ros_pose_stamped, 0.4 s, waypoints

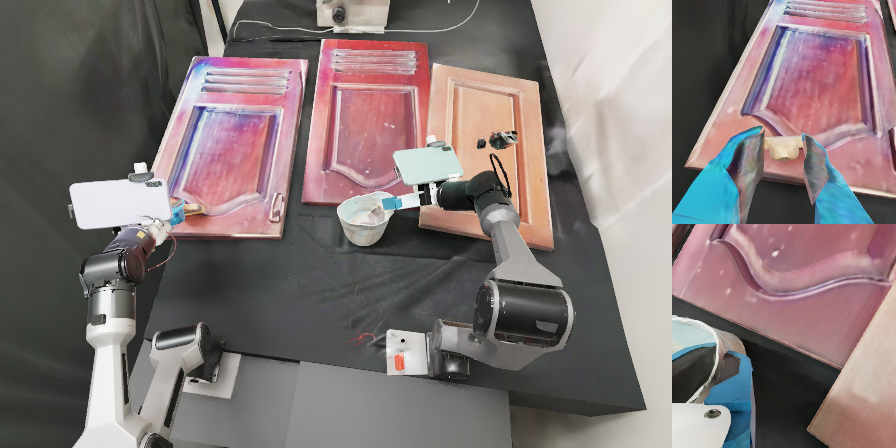R 329 -163 92, 46 42 -78, 34 -90 -28, 7. L 289 327 175, 79 10 -60, 13 -99 1, 24. Camera -160 -35 883, 48 0 -88, -1 -100 -1
right_pose: {position: {x: 0.3287, y: -0.1633, z: 0.0915}, orientation: {x: -0.936, y: -0.128, z: -0.271, w: 0.185}}
right_gripper: {position: 0.0071}
left_pose: {position: {x: 0.2886, y: 0.3270, z: 0.1755}, orientation: {x: -0.893, y: -0.058, z: -0.445, w: 0.025}}
left_gripper: {position: 0.0237}

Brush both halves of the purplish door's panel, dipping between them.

right_pose: {position: {x: 0.3288, y: -0.1629, z: 0.0920}, orientation: {x: -0.935, y: -0.131, z: -0.273, w: 0.184}}
right_gripper: {position: 0.0050}
left_pose: {position: {x: 0.2861, y: 0.3266, z: 0.1732}, orientation: {x: -0.897, y: -0.063, z: -0.437, w: 0.027}}
left_gripper: {position: 0.0000}
